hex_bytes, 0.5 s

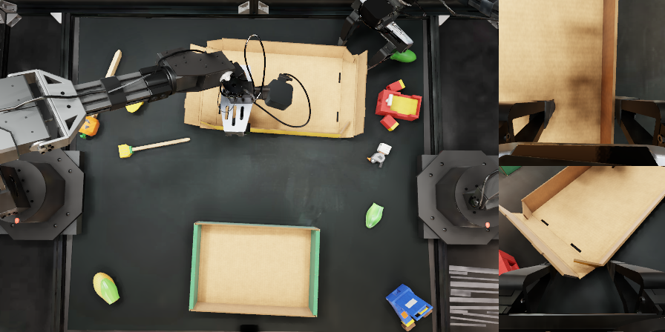R 235 821 308, -51 66 -55, -63 15 76, 67. L -16 828 171, 19 96 -19, -6 -18 -98, 55. Camera 847, 0 100 7, 100 0 0

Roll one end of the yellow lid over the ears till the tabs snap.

91F8CA81094761BADE0027F98058008037F78052D4
